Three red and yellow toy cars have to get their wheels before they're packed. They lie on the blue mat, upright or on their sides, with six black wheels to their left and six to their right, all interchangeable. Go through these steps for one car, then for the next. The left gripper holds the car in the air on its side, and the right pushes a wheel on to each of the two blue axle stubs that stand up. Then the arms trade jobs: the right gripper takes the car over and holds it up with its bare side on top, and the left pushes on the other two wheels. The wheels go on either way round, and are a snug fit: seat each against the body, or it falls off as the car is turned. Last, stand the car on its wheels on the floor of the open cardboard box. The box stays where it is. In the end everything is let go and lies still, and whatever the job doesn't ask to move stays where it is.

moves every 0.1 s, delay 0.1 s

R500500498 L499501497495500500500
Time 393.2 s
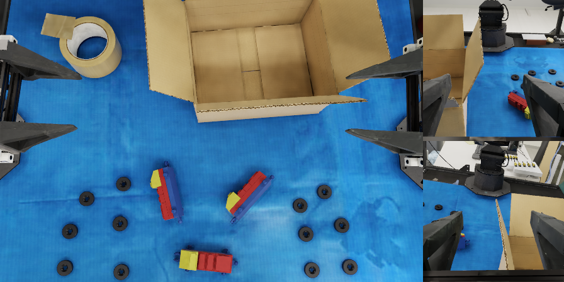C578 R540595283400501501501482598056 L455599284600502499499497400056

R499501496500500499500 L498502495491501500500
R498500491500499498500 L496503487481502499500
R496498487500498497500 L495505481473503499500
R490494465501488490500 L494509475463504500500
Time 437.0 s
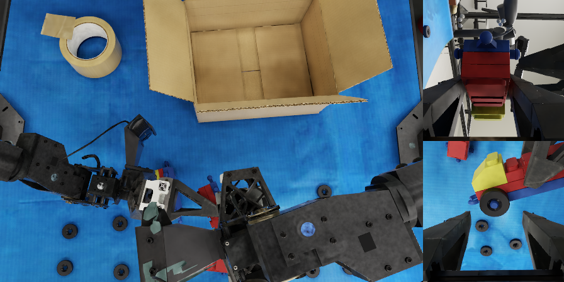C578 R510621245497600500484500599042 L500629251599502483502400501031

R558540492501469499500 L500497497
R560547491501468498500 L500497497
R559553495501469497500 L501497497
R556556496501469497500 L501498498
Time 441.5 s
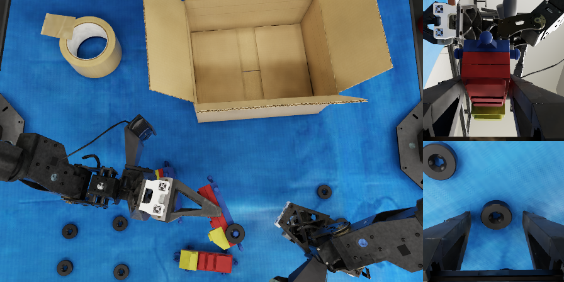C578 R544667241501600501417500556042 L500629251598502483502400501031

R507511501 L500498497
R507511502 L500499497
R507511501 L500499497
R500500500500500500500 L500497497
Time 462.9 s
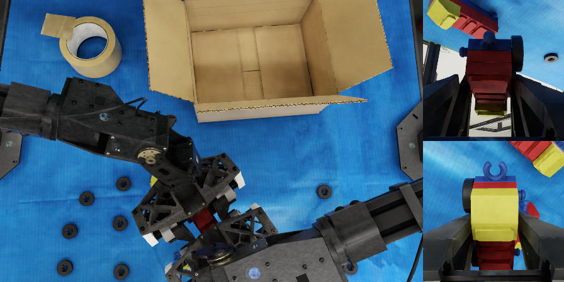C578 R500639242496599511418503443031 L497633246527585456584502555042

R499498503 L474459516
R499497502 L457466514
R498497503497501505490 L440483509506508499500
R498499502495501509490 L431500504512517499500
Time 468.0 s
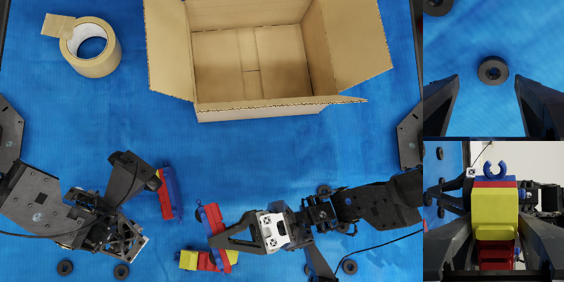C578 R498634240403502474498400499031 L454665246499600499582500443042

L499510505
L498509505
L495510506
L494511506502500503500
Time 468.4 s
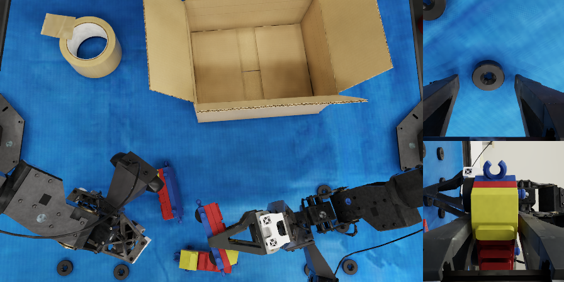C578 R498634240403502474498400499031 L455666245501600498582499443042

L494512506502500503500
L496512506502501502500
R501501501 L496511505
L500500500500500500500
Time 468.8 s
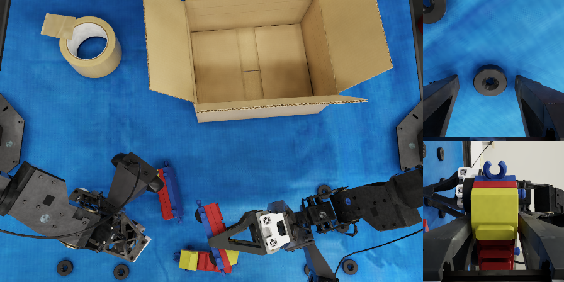C578 R498635240403502474498400499031 L455668245500600499582499443042

hold
L499500500
hold
hold
L500500502500500500475
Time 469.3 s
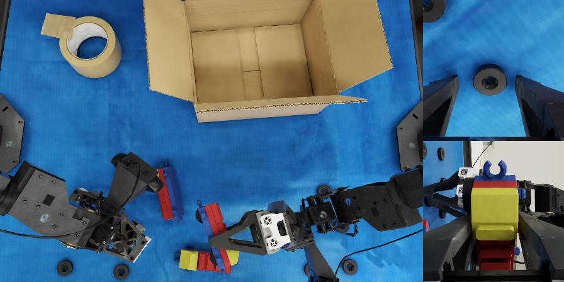C578 R499635240404502474498400499031 L455668245500600498582499443042

L499500501500500500475
L500500500500500500485
L501500501501500500491
L499501502501501500491
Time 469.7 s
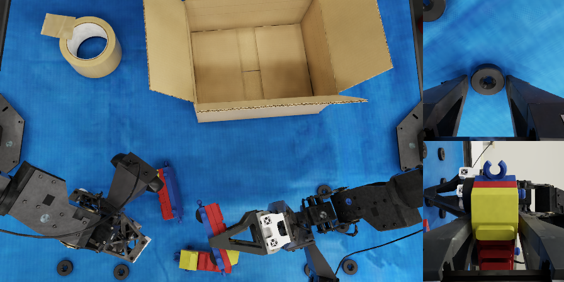C578 R499635240404502474498400499031 L455668245500600498582499443026

L501500501500501500491
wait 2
L500493502
L501485501
L506466500
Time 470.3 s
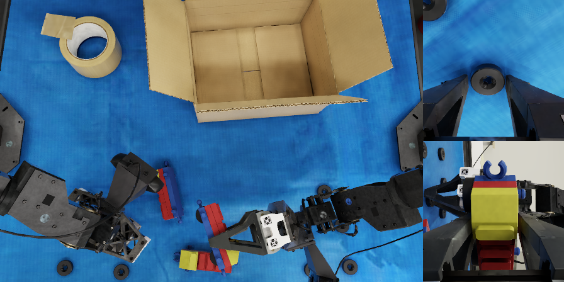C578 R499635240404502474498400499031 L454667245499600498582500443026

L510451497501500499490
L522439494
L532435490
L544437487501500498490
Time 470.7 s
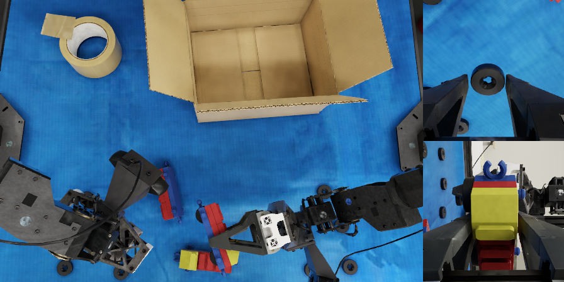C578 R499635240404502474498400499031 L459650243499600499581500442026

L552442486
L555450484502500499490
L558453485
L556459486
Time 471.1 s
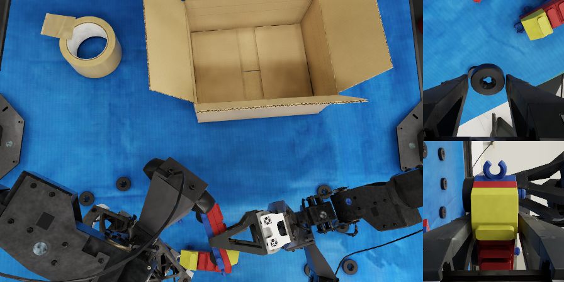C578 R499635240404502474498400499031 L477630236501600499581498442026

L554464486502501499490
L548482490
L540497493
L529505498
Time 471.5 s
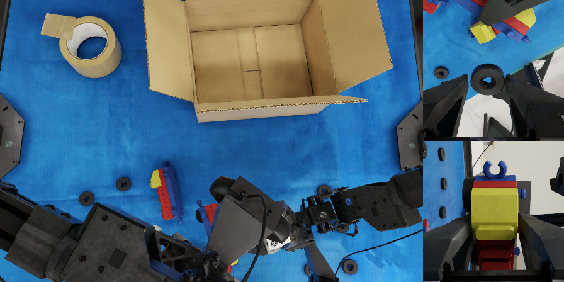C578 R499635240404502474498400499031 L495620231502600500581499441026

L520507500
L512502502
L506499504
L503498503
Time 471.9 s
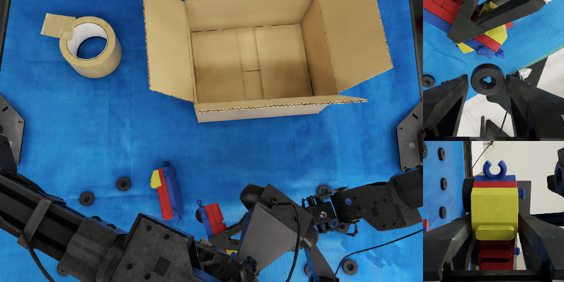C578 R499635240404502474498400499031 L501622230501600500581499441026

L503497503
L503498504
L503498505
L502499503
L502496504
L502497504
L502497504
L502497504
L502498504
L502498502
L501498503
L501498503
L502497502
L501498503
L501498503
L501499503
L501499501
L501499503
L501498503
L501498502
L501499501
L501499503
L501499505
L500500508
L499502511500499499490
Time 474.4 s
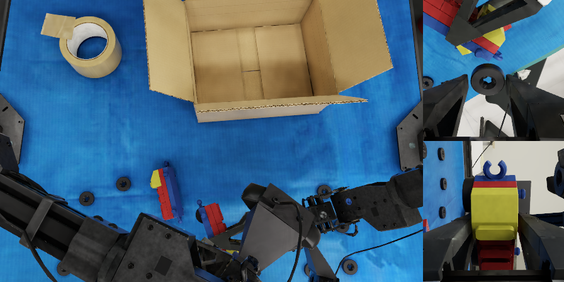C578 R499635240404502474498400499031 L501623230502600501580499441026

L499497508
L499493508
L498495507
L499497507
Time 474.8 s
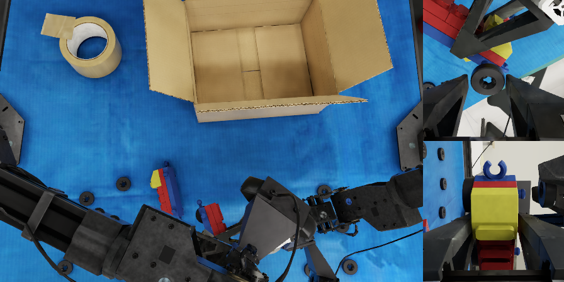C578 R499635240404502474498400499031 L501626232501600501581500441026

L499497507
L500496505
L499498505
L499497503
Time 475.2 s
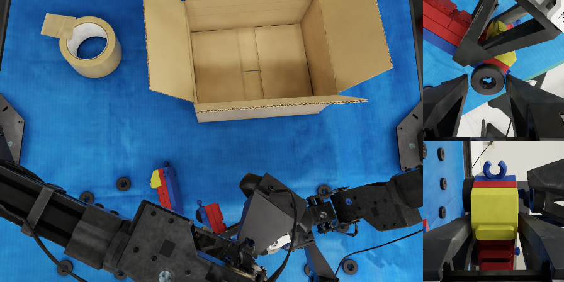C578 R499635240404502474498400499031 L501628233501600501581500441026

L500497504
L499498502
L499499503
L499502503
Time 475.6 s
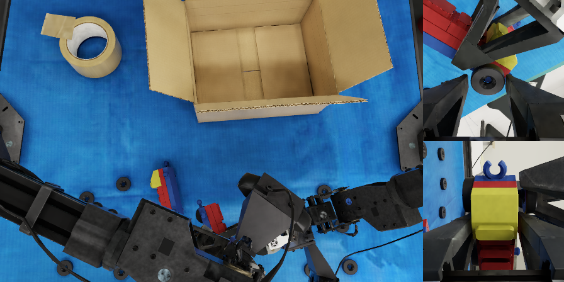C578 R499635240404502474498400499031 L501629233502600500581499441026

L500500500
L500500500
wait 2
L499500500
L499502500
L500502501
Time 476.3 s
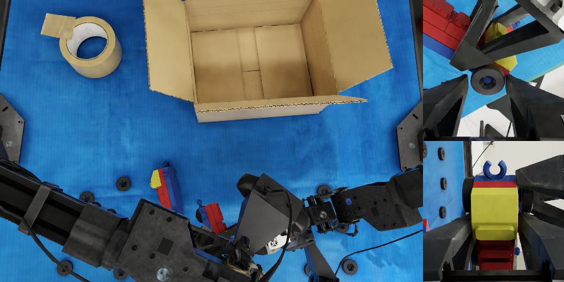C578 R499635240403502474498400499031 L501630233502600500581498441026

L499504501
L500506501
L499508501
L499508501
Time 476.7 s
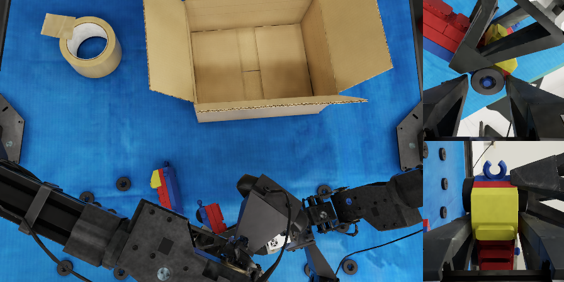C578 R499635240404503474498400499031 L501631233503600500581497441026

L498510500
R500498500 L500500500500500500490
R499498500 L500500500
R499497499
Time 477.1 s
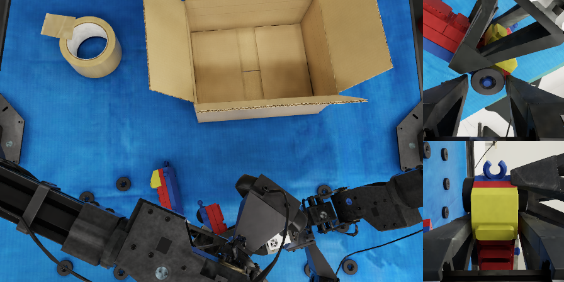C578 R499635240404503473497400499031 L501631233504600499581496441026

L500502500
R499498501 L500502501
R498497500 L500502500500500500518
R499498500 L500502500500500500518
R499499501 L500502502500499500512
L499503500
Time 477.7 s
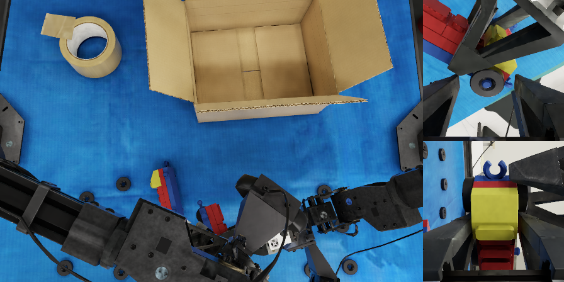C578 R499635240404502473498400499031 L501631233504600499581496441042

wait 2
R499501502
L499493500
L499486500
L496469504500503500500
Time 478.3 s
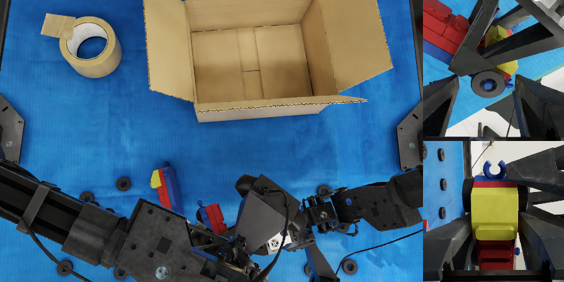C578 R499635240404502473499400499031 L501631233504600500581497441043

L493457504500507500500
L475476519500519500500
L457499531500530500500
L449517539499535499500
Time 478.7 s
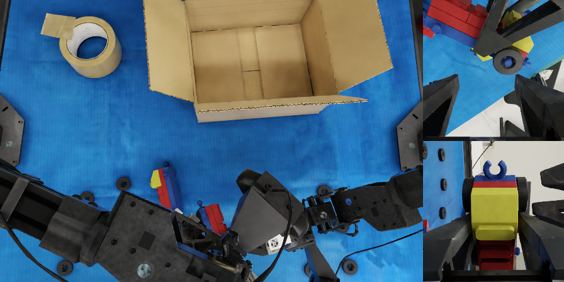C578 R499635240404502473498400499031 L495625237501600501569500428043

L445525540500536500500
L444528540500536500500
L443529539500536501500
L446534538500536502500
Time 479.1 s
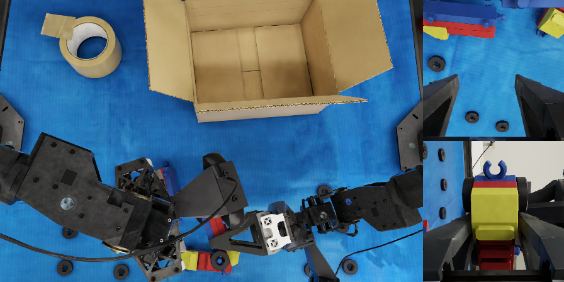C578 R499635240404502473498400499031 L475634251500600501529501404043

L448539537499536502500
L457545529499533502500
L467549522499530501500
L479547513500522501500
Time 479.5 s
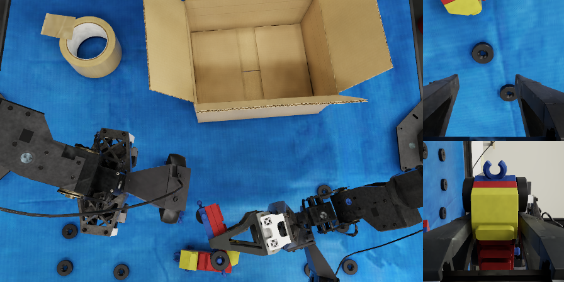C578 R499635240404502473498400499031 L458648263498600500483500401043

L487541508499515501500
L493533504500507501500
L494525503500503502500
L496515501
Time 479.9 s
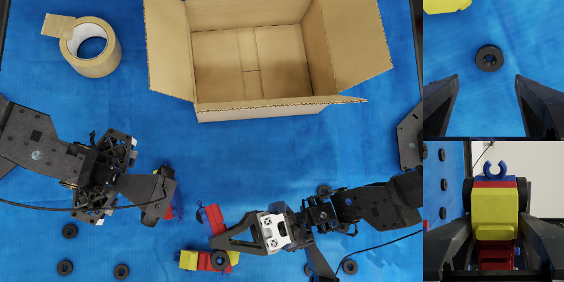C578 R499635240404502473498400499031 L455660265499600500466500406043

L497509501
L497506502
L497505501
L497505502
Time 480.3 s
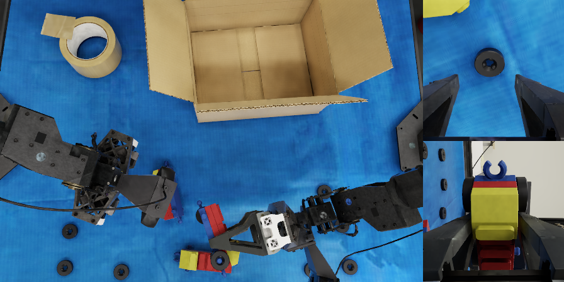C578 R499635240404502473498400499031 L454662265499600500465500406043

L497505502
L498505501
L498504501
L499503500
L498503501
L499503501
L499503500
L498503501
L498503501
L499503501
L498503501
L498503500
L498503501
L498503501
L498503500
L498503500
L497503501
L498503501
L498503500
L498503500
L500505499
L502507498
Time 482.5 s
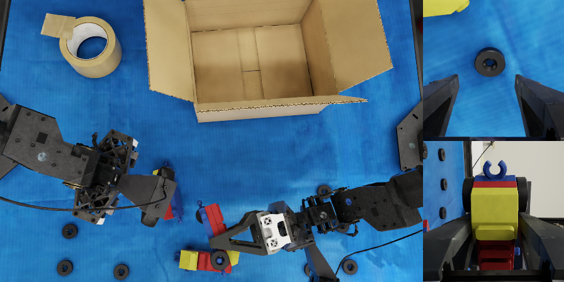C578 R499635240404502474498400499031 L454663266499600500465500406043

L505507497
L507507496
L507504496
L503505497
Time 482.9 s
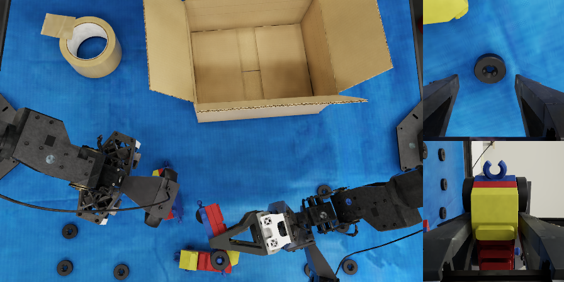C578 R499635240404502474498400499031 L455665266497600501465500406043

L500506497
L498508499
L496508499
L497507499
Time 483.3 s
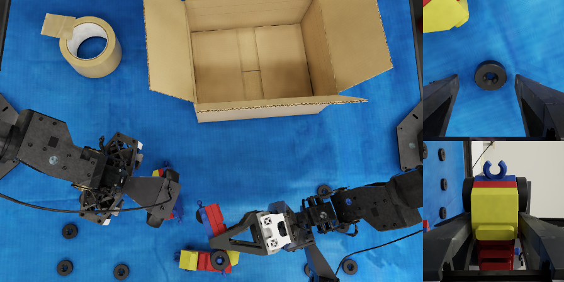C578 R499635240404502474498400499031 L455666265499600500465500406043

L497508499
L498508499
L496509499
L496508498
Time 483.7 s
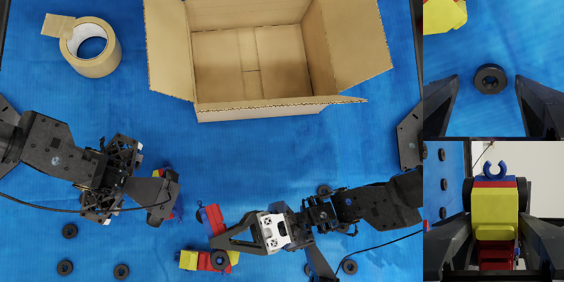C578 R499635240404502474498400499031 L455668265499600500465500406043

L497508499
L500500500500500500500
hold
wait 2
L500500500500500500475
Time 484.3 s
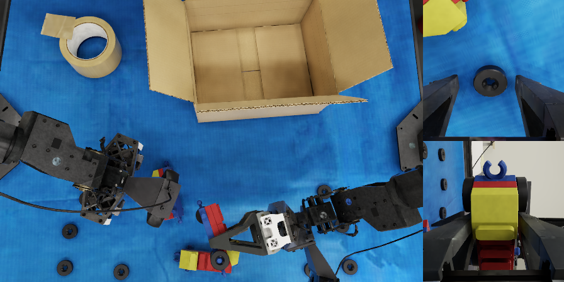C578 R499635240404502474498400499031 L455668265499600500465500406043

L499501500500500500475
L499501500500500500485
L500501499500500500491
L499501500500500501491
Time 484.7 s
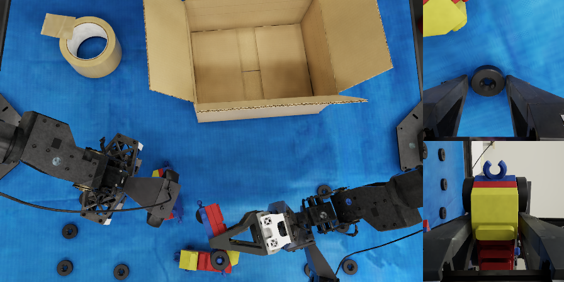C578 R499635240404502474498400499031 L455668265499600500465500406026

L499501500500500501491
L499502500
hold
L500494500
L500487499
L505469497500497499490
L510454495500494498490
L520440492500489497490
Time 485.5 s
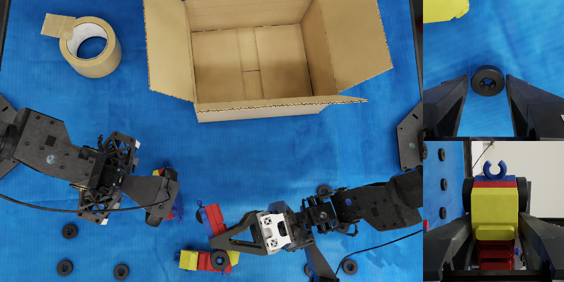C578 R499635240404502474498400499031 L455662266497600501467500405026

L527434488499487497490
L537434483499487497490
L545436480499486497490
L549442477500486497490
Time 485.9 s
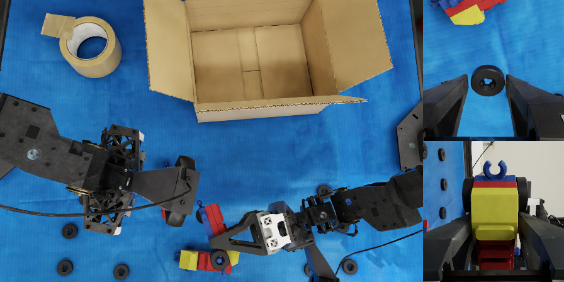C578 R499635240404502474498400499031 L465641262499600500483500401026

L549448475500487499490
L549456476499488498490
L548462479499489498490
L542480484499492498490
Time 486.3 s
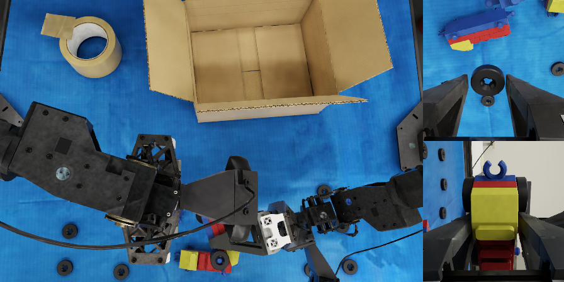C578 R499635240404502474498400499031 L482624254500600500500500400026

L537495486500495498490
L527504491500497499490
L519504493
L510500495
